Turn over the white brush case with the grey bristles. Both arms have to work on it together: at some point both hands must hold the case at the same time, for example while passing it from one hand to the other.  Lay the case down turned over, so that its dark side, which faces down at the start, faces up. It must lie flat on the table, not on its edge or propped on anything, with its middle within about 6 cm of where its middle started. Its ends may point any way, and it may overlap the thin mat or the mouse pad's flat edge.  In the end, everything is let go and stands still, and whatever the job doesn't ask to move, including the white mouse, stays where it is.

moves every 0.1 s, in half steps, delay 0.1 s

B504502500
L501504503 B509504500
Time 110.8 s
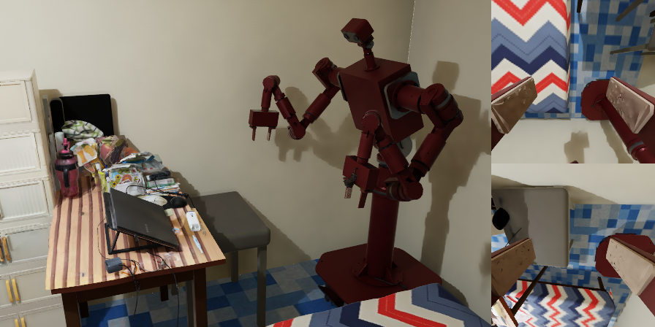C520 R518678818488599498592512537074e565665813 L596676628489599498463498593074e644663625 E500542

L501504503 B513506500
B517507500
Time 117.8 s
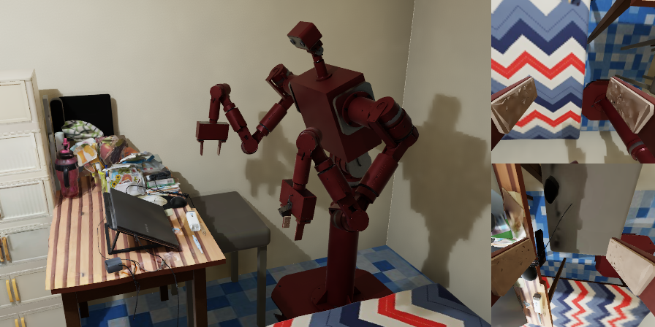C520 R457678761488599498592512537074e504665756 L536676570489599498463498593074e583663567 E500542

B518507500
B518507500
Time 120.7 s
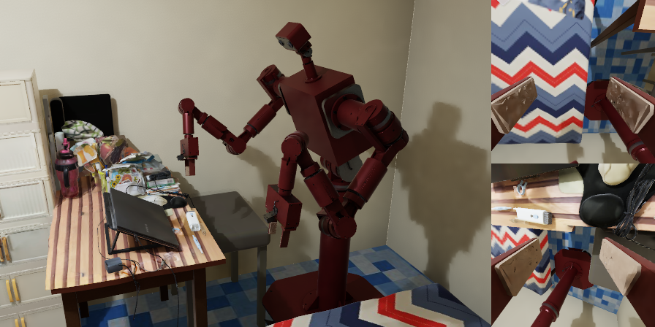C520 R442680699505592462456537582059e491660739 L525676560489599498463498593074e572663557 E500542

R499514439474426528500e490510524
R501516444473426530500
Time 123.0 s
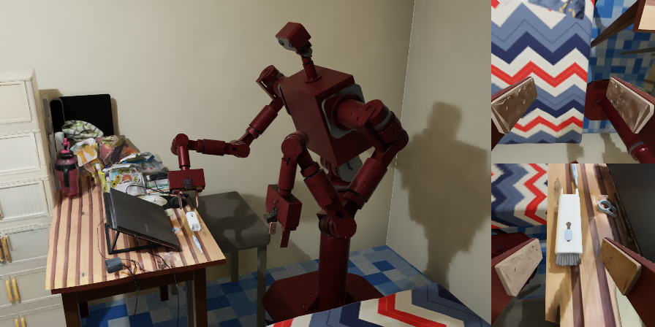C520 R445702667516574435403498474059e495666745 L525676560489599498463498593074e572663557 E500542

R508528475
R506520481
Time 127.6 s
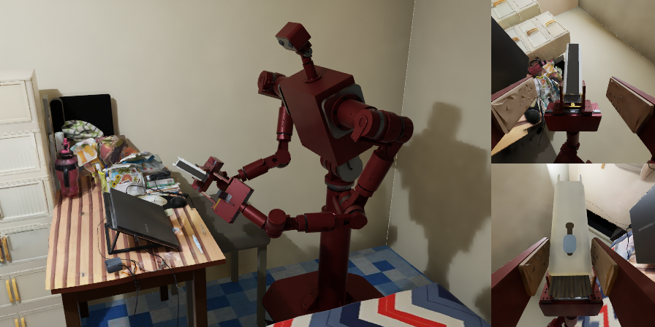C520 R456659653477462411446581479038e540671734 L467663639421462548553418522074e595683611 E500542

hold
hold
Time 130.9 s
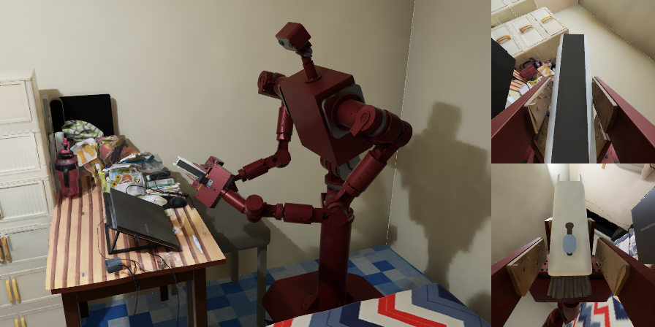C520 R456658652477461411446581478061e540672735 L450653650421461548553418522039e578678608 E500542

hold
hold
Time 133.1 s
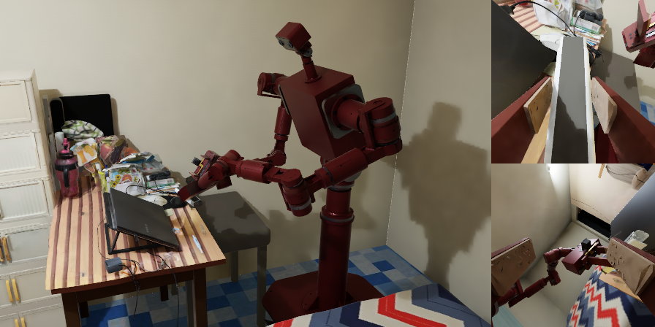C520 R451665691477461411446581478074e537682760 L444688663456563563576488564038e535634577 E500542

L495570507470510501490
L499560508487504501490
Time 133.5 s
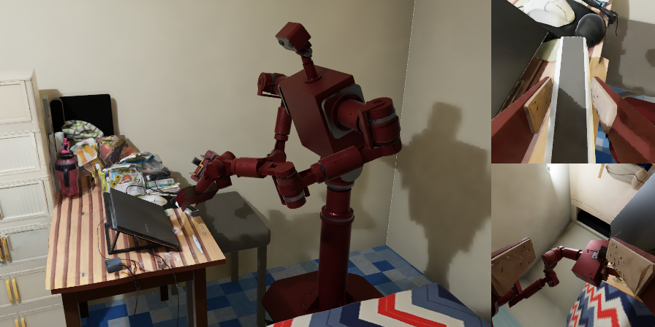C520 R451665691477461411446581478074e537682760 L443701664459574553580501560038e532634588 E500542

L501522503
Re502502512 L499510502
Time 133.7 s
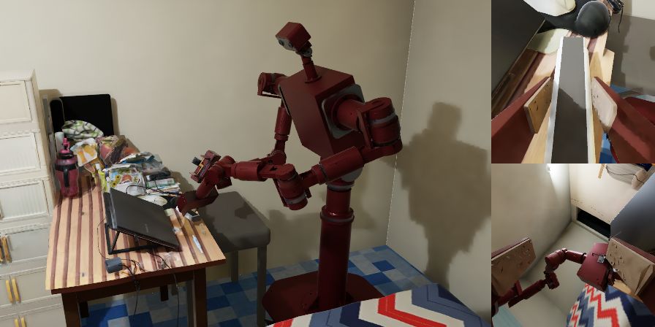C520 R451665691477461411446581478074e537682761 L443705664459574553580501560038e533636589 E500542

Re502502512
hold
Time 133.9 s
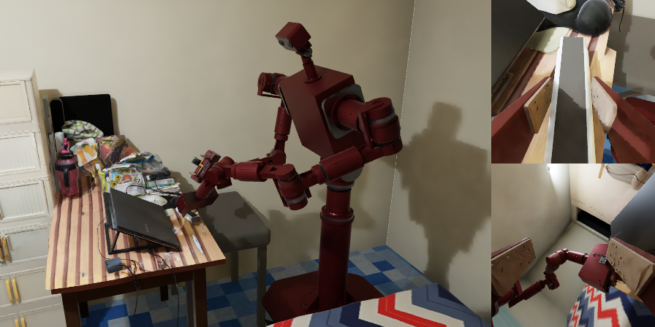C520 R451665691477461411446581478074e537682761 L443705664459574553580501560038e533636590 E500542

hold
hold
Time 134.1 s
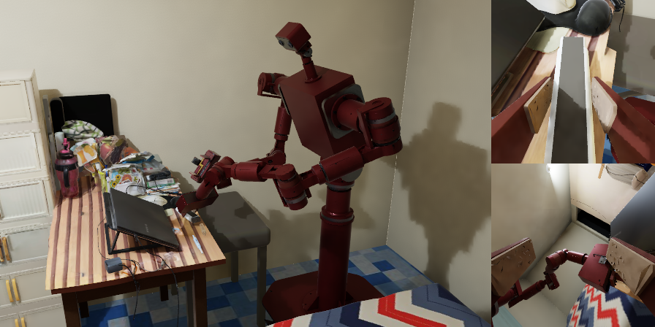C520 R451665691477461411446581478074e537682762 L443705664459574553580501560038e533636590 E500542

hold
L500502500
L500504500
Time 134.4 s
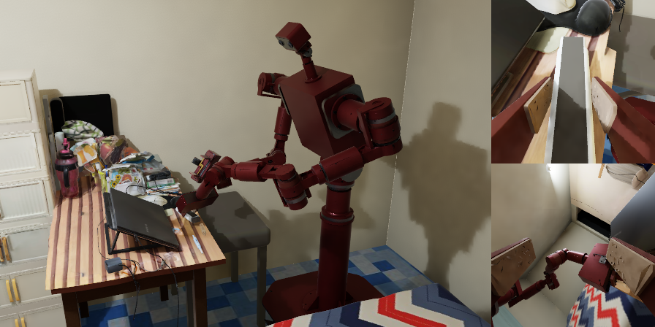C520 R451665691477461411446581478074e537682762 L443706664459574553580501560038e533636590 E500542

L500504500
L500504500
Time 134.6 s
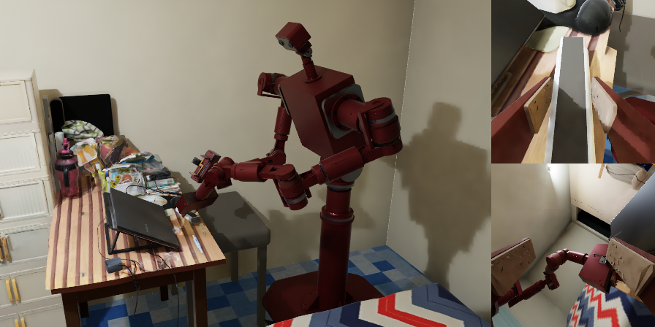C520 R451665691477461411446581478074e537682762 L443706664459574553580501560038e533637590 E500542

L500504500
L500504500
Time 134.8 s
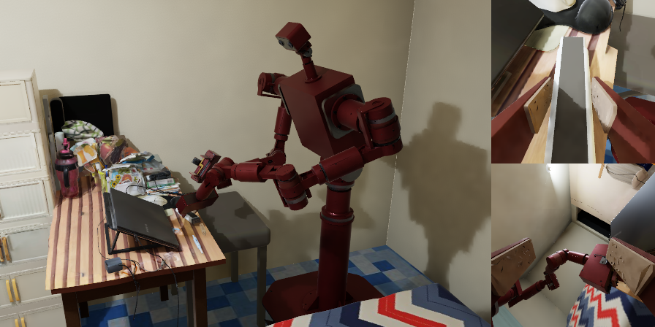C520 R451665691477461411446581478074e537682762 L443706664459574553580501560038e533637591 E500542

L500504500
L500504500
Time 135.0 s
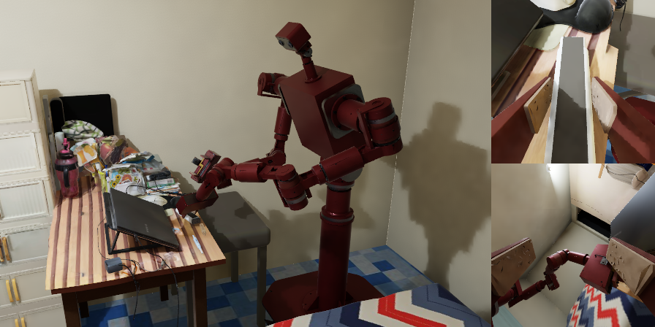C520 R451665691477461411446581478074e537682762 L443707664459574553580501560038e533637591 E500542

L500504500
L500506500e495492502
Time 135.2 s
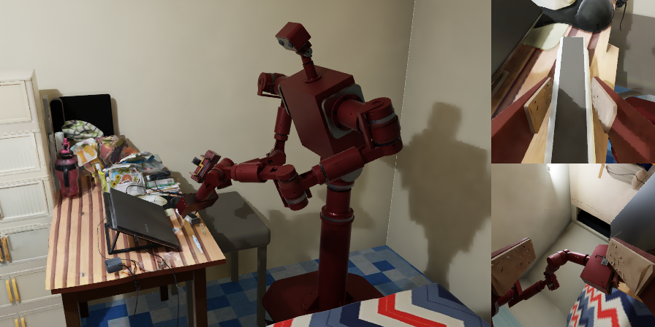C520 R451665691477461411446581478074e537682762 L443707664459574553580501560038e533637591 E500542

L500506500e495490502
L501506498
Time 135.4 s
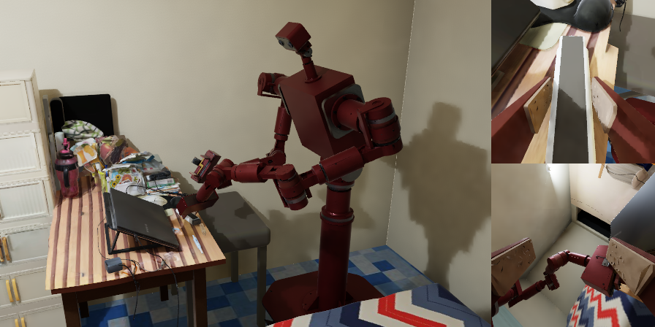C520 R451665691477461411446581478074e537682762 L443708665459574554580501560038e533637591 E500542

L499504497
L499504497
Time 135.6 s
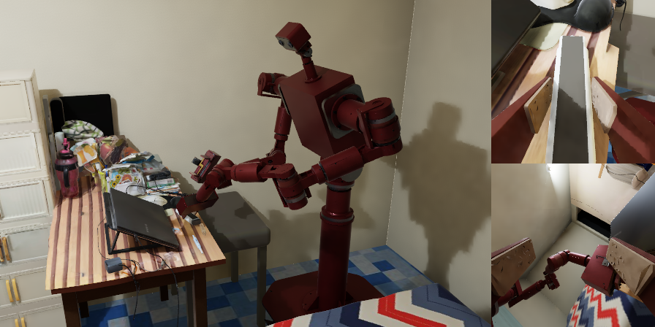C520 R451665691477461411446581478074e537682762 L443708665459574554580501560038e533636591 E500542

L500500500
hold
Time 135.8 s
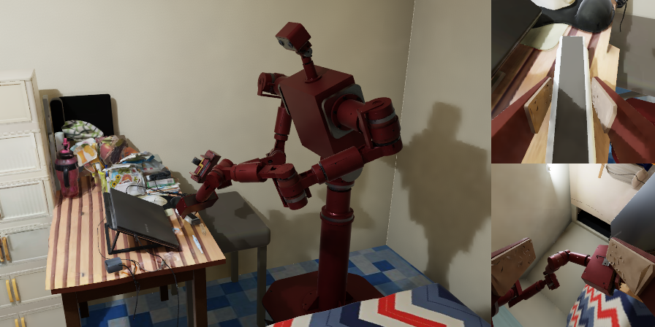C520 R451665691477461411446581478074e537682762 L442708665459573554580500561038e533636591 E500542

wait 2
L500502500500500500520
L500502500500500500520
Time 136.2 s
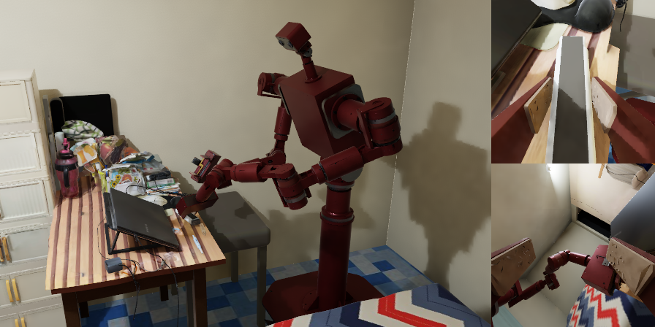C520 R451665691477461411446581478074e537682762 L442708665459574554580501560042e533636591 E500542

L500500500500500500512
hold
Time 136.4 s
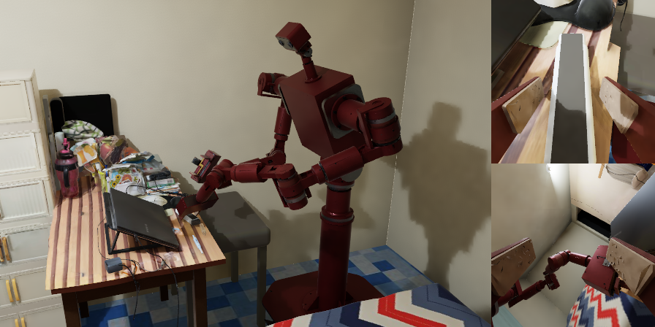C520 R451665691477461411446581478074e537682762 L443708665459574554580501561059e533636592 E500542

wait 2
L502494496
L506486491
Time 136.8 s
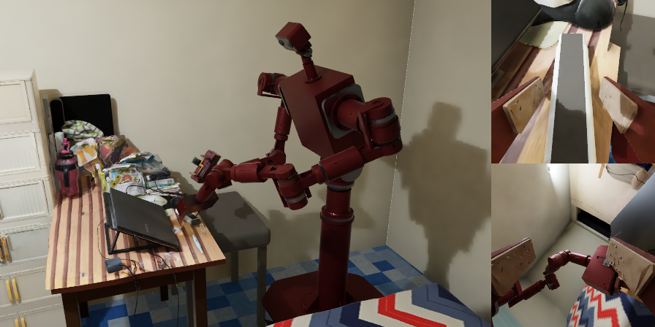C520 R451665691477461411446581478074e537682762 L443708665459574554580500561058e533636591 E500542

L511470483
L514458476
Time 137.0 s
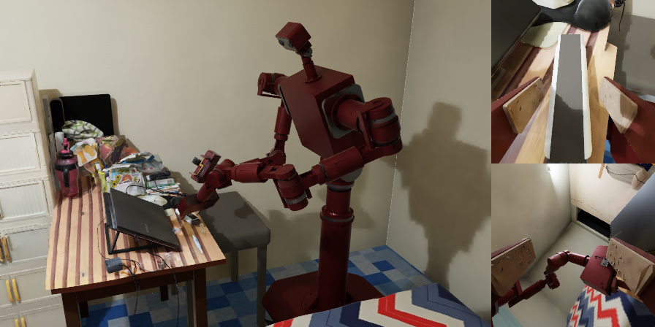C520 R451665691477461411446581478074e537682762 L444707664459574554580500561058e533636588 E500542

L518440471
L521426465
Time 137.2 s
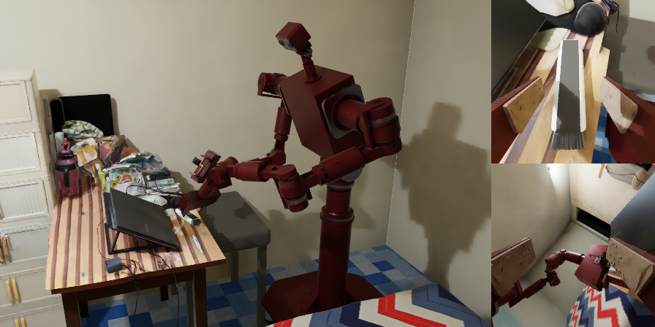C520 R451665691477461411446581478074e537682762 L446702662459574554580500561058e533633582 E500542

L518428473
L512432475
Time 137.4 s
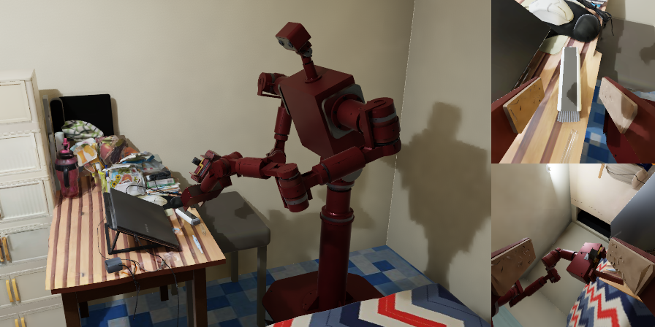C520 R451665691477461411446581478074e537682762 L448694658459574554580500560058e533629575 E500542

L508452486
L504472491
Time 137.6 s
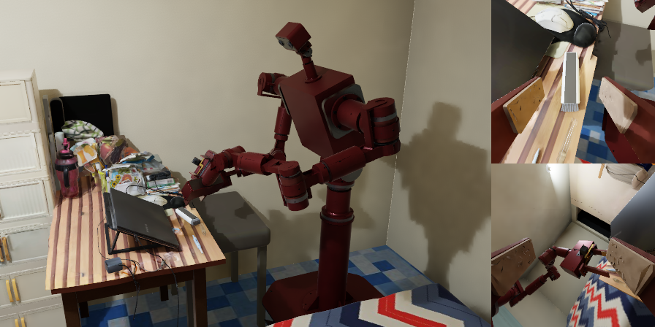C520 R451665691477461411446581478074e537682762 L450687656459574554580500560058e534626571 E500542

L502488496
hold
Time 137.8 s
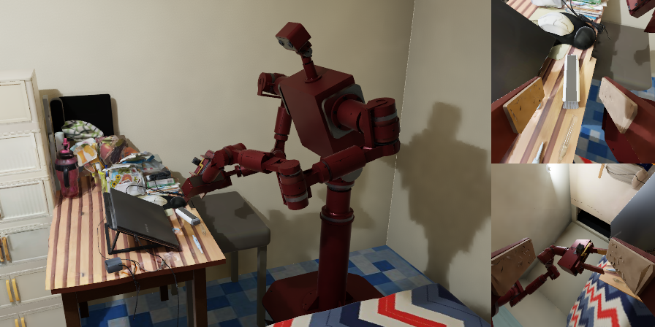C520 R451665691477461411446581478074e537682762 L450685656459574554580500560058e534625570 E500542

hold
hold
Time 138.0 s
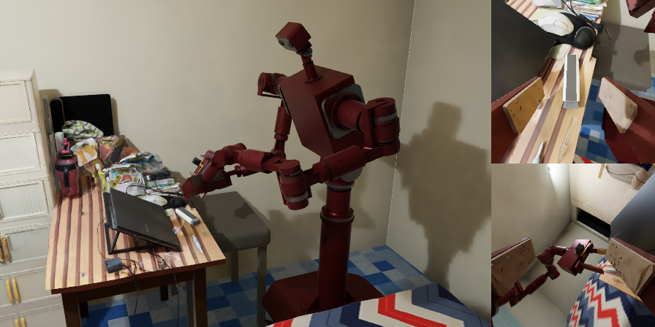C520 R451665691477461411446581478074e537682762 L450685656459574554580500560058e534625569 E500542

hold
hold
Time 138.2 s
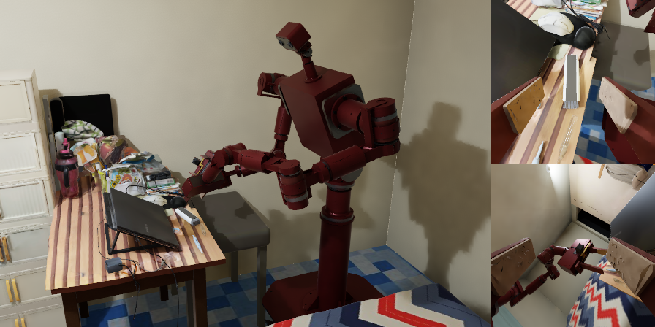C520 R451665691477461411446581478074e537682762 L450685656459574554580500560058e534625569 E500542

hold
hold
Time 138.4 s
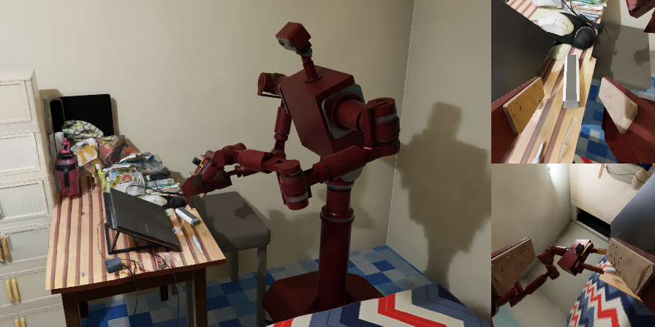C520 R451665691477461411446581478074e537682762 L450685656459574554580500560058e534625569 E500542

hold
hold
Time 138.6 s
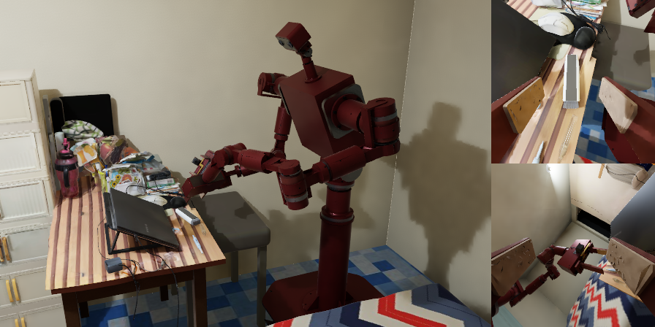C520 R451665691477461411446581478074e537682762 L450685656459574554580500560058e534625569 E500542

hold
hold
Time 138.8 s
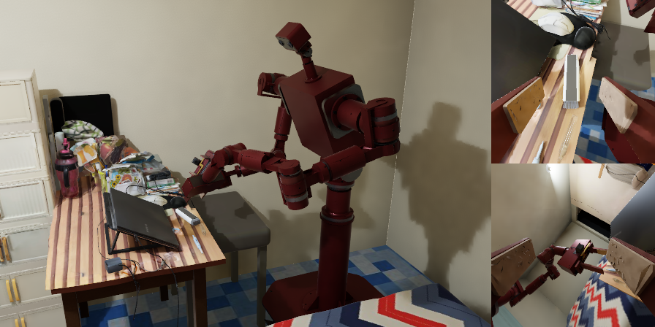C520 R451665691477461411446581478074e537682762 L450685656459574554580500560058e534625569 E500542

hold
hold
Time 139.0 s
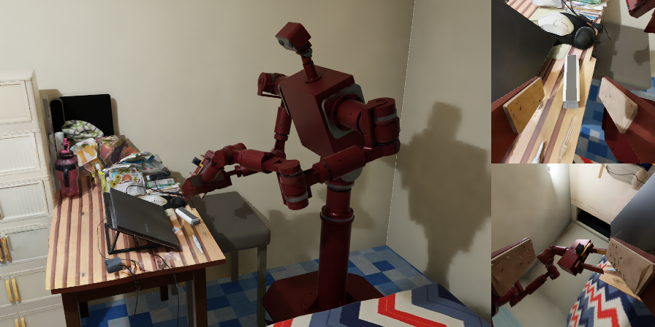C520 R451665691477461411446581478074e537682762 L450685656459574554580500560058e534625569 E500542

done
